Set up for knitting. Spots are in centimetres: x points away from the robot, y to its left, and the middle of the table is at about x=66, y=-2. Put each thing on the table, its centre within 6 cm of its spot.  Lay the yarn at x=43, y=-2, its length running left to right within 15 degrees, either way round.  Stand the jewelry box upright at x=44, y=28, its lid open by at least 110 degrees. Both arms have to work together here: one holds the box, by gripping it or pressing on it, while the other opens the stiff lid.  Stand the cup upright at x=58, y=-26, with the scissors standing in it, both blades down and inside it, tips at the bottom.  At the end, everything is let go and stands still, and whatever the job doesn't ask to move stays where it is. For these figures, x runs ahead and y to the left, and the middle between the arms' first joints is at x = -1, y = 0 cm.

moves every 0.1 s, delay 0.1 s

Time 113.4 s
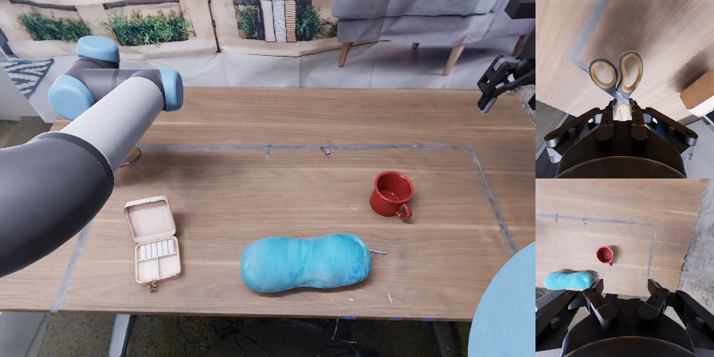C554 R603608372500600500600500507085 L396673392475594476568499426024

hold
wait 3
L500502499
L512502504501502498490
L545502518504506494490
L596501537507512487490
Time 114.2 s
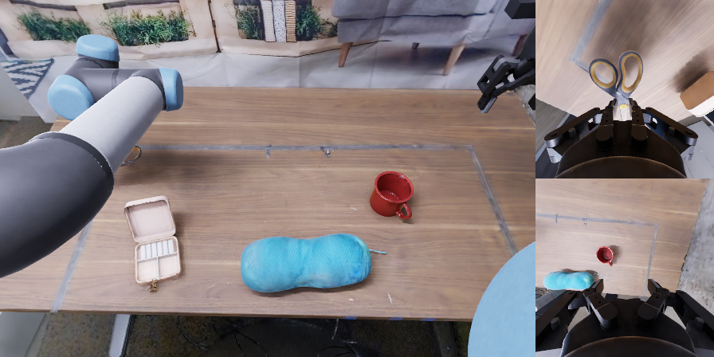C554 R603608372500600500600500507085 L397673393475594477567500426024

L659498554511520479490
L641498546510518481490
L609498534508514485490
L648493534509519480490
L615495524507515485490
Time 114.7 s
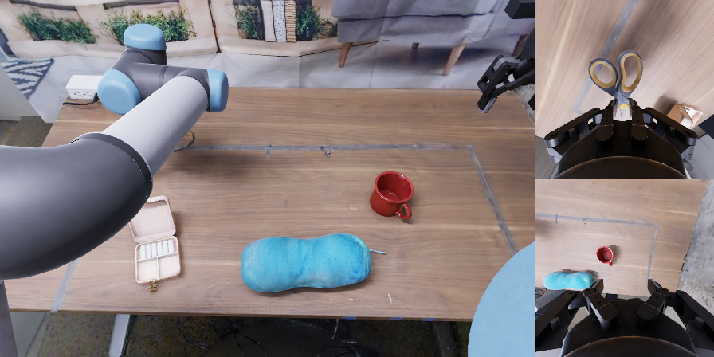C554 R603608372500600500600500507085 L432673405489599489555497417023

L682486524509524476490
L648489516507520480490
L614491511505516485490
L662482499507523478490
L628486497505518483490
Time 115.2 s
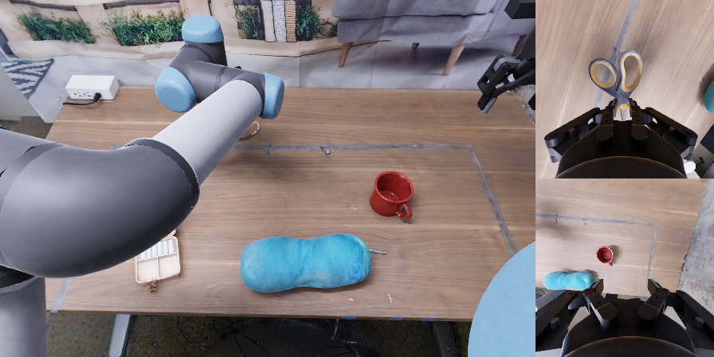C554 R603608372500600500600500507085 L474669411507600497537495407023

L603489496504515486490
L654478480505523479490
L623482482504518483490
L600486484503515486490
L643475463503522480490
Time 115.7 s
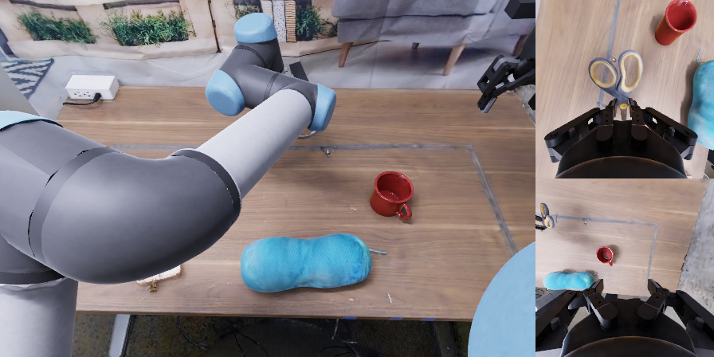C554 R603608372500600500600500507085 L513663407525597499517495402023

L613480469502518484490
L656467444503526477490
L623474453502521482490
L640467435502525478490
L604475448501519484490
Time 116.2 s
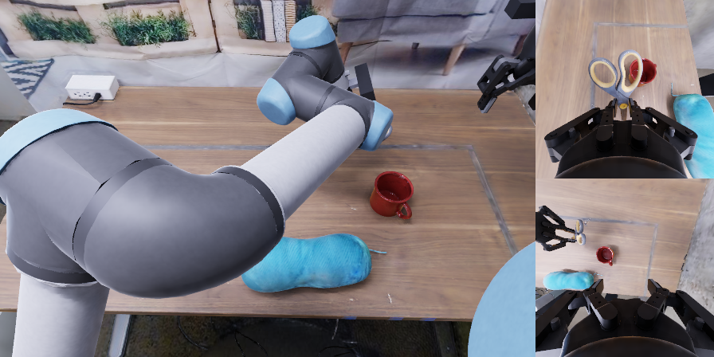C554 R603608372500600500600500507085 L552655395543590495495497400023

L605473441500520483490
L586477448500517486490
L563484461500512490490
L540490475500508493490
L522496487500504496490
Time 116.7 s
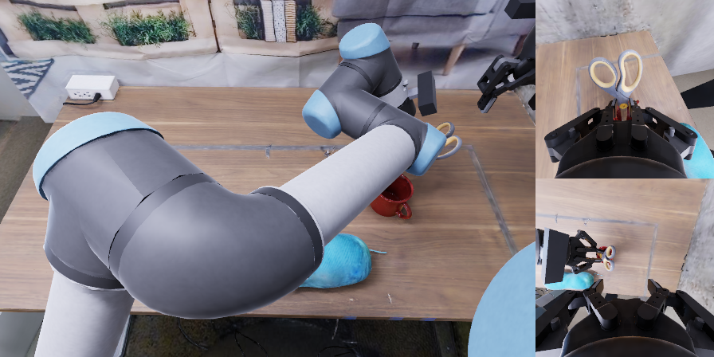C554 R603608372500600500600500507085 L580647379555582486476500403023

L512499494
L506501498
L504503500
L502503500
L502504500
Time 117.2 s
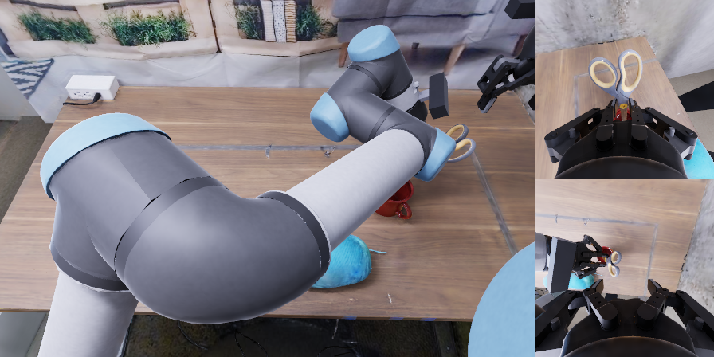C554 R603608372500600500600500507085 L584646376557581485473501404023

L502504500
L502504500
L501504500
L501504501
L501504501
L501503501
L501503501
L501502501
L501502501
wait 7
L499503500
L499507500
L498513500
L497519500
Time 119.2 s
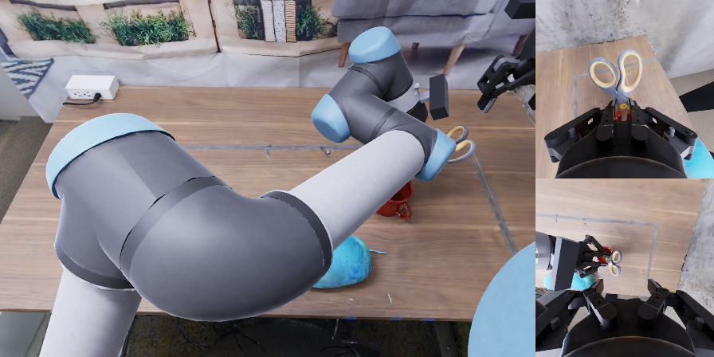C554 R603608372500600500600500507085 L585647377557581484473500404023

L496523500
L496525500
L495526500
L495527500
L494528500
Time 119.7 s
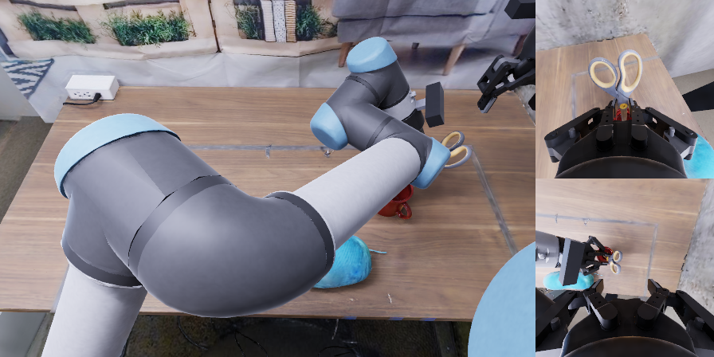C554 R603608372500600500600500507085 L585652377557581485473501404023

L494529500
L494525500
L494525500
L494525500
L494527500
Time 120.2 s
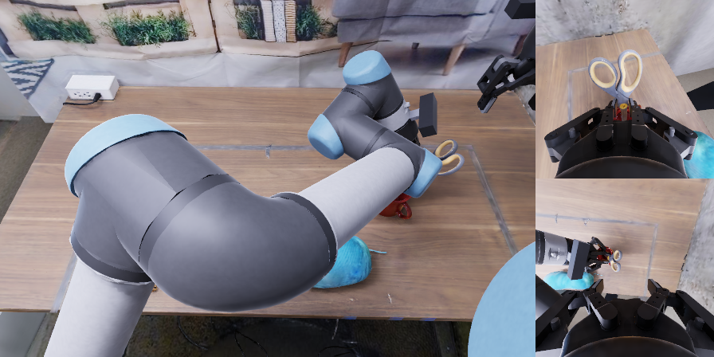C554 R603608372500600500600500507085 L584659377557581485473501404023

L494524500
L494524500
L493525500
L494522499
L494520499
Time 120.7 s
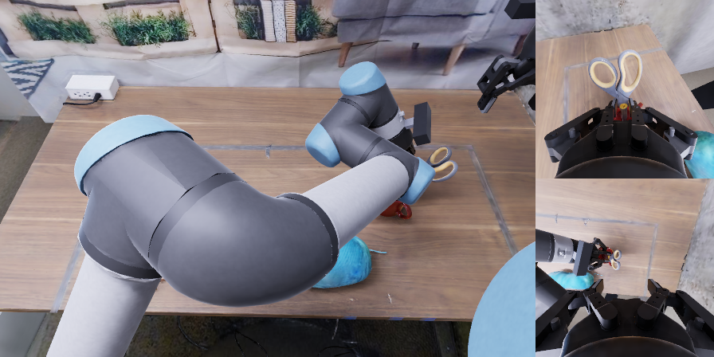C554 R603608372500600500600500507085 L583665377557581485473501404023

L494519499
L495516499
L495514499
L496511499499500501522
L496509499499500501522
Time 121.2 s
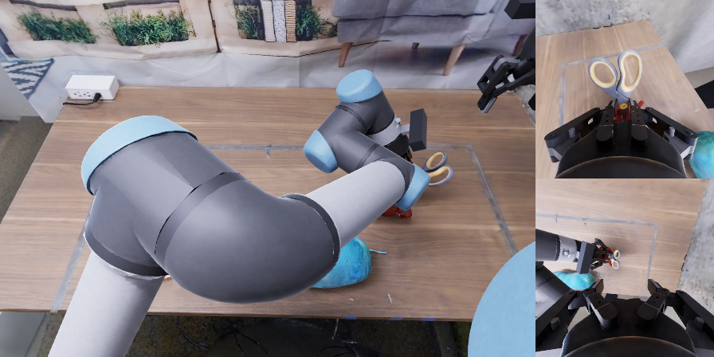C554 R603608372500600500600500507085 L583669377557581485473501404023

L496507499499500501522
L496506500499500501522
L496504500500500501520
L496504500500500500505
L497503500
